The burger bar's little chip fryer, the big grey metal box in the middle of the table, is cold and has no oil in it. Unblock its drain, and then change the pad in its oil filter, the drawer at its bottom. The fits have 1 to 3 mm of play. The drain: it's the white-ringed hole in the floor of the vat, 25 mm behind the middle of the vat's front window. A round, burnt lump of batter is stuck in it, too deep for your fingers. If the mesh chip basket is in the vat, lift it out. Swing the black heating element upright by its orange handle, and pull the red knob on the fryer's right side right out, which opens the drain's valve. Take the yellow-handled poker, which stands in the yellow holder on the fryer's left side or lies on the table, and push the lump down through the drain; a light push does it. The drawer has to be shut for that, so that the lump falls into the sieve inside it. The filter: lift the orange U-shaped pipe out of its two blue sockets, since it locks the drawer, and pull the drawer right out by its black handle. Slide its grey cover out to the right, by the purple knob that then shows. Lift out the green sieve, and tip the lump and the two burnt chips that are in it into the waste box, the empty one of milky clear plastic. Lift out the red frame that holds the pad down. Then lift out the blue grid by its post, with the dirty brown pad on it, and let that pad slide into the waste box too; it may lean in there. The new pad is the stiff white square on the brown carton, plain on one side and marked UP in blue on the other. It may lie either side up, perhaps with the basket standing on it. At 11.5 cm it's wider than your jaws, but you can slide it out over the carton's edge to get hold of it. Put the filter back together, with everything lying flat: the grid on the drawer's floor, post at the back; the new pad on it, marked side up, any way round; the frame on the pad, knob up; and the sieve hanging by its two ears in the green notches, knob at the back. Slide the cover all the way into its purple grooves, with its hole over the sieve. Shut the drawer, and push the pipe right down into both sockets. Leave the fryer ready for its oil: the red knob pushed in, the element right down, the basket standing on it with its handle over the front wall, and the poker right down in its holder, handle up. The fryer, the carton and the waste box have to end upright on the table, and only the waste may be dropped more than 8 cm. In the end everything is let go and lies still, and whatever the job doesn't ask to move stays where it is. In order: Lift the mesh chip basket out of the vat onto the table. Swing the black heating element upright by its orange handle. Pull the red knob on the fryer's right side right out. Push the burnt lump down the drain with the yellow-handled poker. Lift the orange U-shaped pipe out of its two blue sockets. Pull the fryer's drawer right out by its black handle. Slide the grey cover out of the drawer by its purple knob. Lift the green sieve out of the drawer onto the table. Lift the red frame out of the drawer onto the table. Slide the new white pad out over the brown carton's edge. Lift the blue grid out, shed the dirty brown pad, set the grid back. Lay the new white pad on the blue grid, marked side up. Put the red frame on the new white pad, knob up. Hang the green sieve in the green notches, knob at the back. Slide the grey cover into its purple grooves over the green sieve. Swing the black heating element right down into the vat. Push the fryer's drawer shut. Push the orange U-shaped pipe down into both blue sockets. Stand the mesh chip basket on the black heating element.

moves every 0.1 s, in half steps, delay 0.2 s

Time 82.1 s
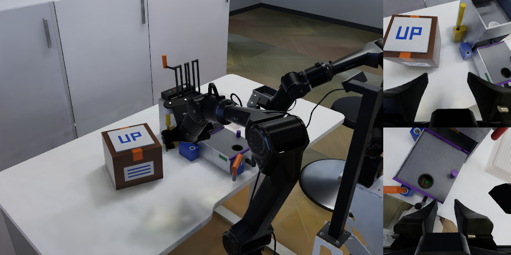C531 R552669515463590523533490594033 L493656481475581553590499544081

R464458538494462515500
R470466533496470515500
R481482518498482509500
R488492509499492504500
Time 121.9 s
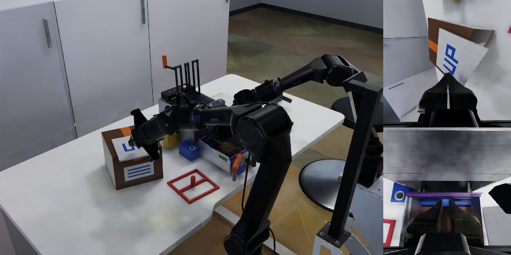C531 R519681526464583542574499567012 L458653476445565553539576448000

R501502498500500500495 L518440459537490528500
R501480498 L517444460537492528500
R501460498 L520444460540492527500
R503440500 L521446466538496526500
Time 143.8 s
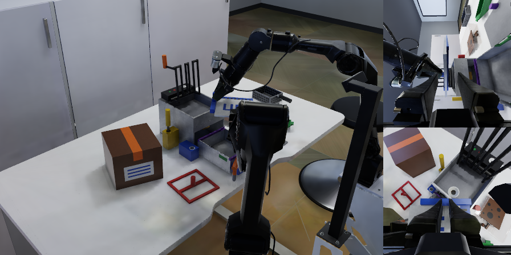C531 R519642529446583509514499599012 L531649510490502599499600498039

L501490478
L502490477
L500490480
L500490480
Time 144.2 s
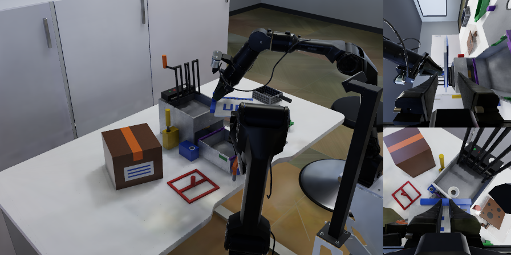C531 R519642529446583509514499599012 L531649506490502599499600498039

L500492480
L500492480
L501492486
L500490490
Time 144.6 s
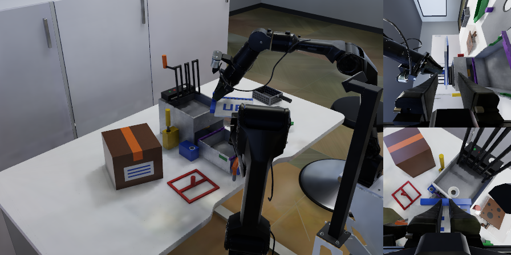C531 R519642529446583509514499599012 L531649504490502599499600498039

L500492493
L499492494
L499492494
L499492494
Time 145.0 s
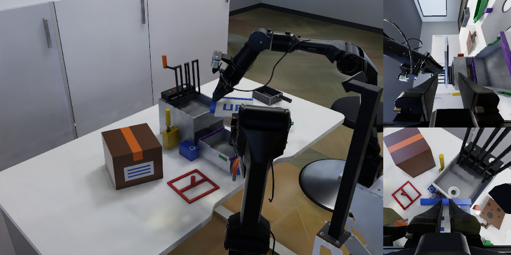C531 R519642529446583509514499599012 L531649503490502599499600498039

L499494494
L500496497
hold
hold
hold
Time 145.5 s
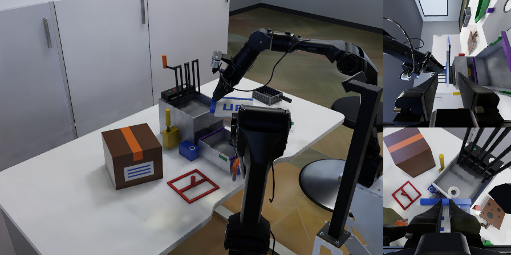C531 R519642529446583509514499599012 L531648503489501599499600499039

L500500500502500481500
L500500500504500465500
L500500500504502451500
L500500500505502446500
L500500500506502445500
L499502502505502444500
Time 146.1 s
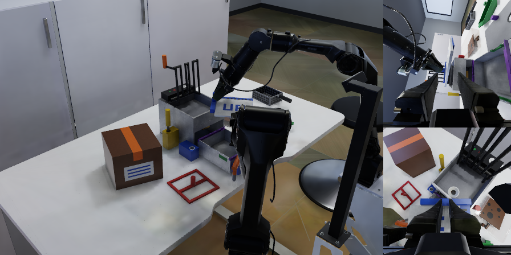C531 R519642529446583509514499599012 L531648502489501599516599501039

L499502502505502444500
L499502502505502444500
L500504503503504445500
L500504503503506445500
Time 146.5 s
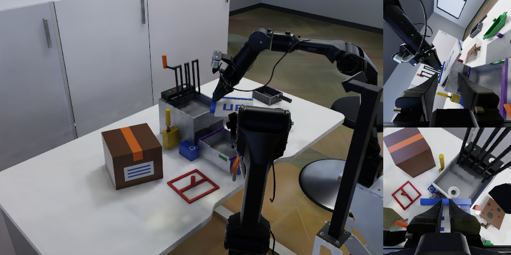C531 R519642529446583509514499599012 L532648502490500599544590505039

L500506503501510446500
L502506504501512446500
L502510507498514446500
L502512507497516448500
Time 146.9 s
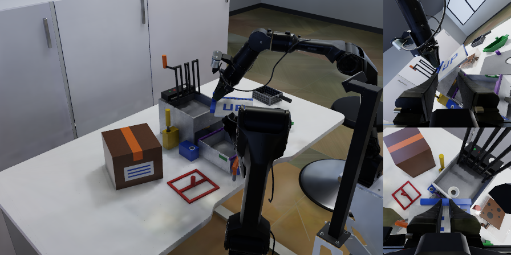C531 R519642529446583509514499599012 L532648503492500600569572506039

L502512507497518448500
L504512508495518449500
L504512511494518448500
L505514514494518448500
